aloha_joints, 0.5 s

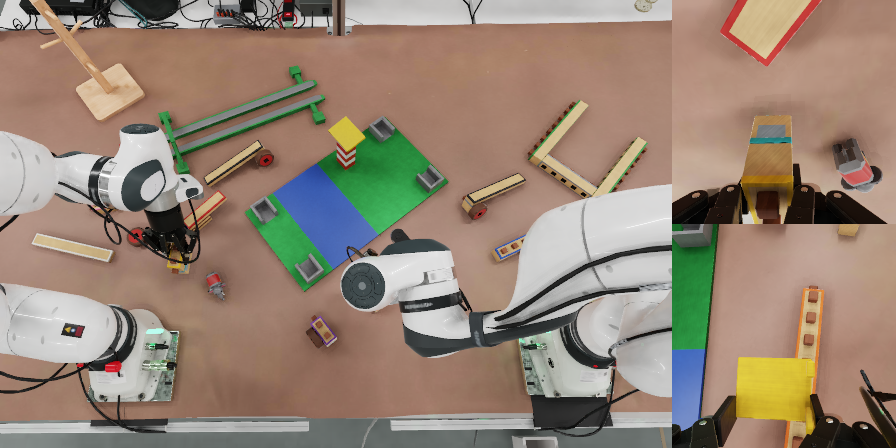R joints 63 4 18 -138 -23 127 151, 130 -107 117, 24 -27 -93, -79 -62 -2, 66. L joints -10 -7 -13 -163 -12 127 -8, 190 418 69, -50 3 -87, -7 -100 0, 32. Camera -87 15 1036, 35 1 -94, -1 -100 -1
[-0.183, -0.120, -0.218, -2.849, -0.202, 2.215, -0.145, 0.37, 1.104, 0.074, 0.308, -2.400, -0.410, 2.216, 2.642, 0.75]

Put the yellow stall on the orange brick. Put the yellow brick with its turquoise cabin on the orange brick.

[-0.183, -0.120, -0.218, -2.848, -0.202, 2.215, -0.145, 0.01, 1.070, 0.039, 0.282, -2.530, -0.362, 2.342, 2.695, 0.30]
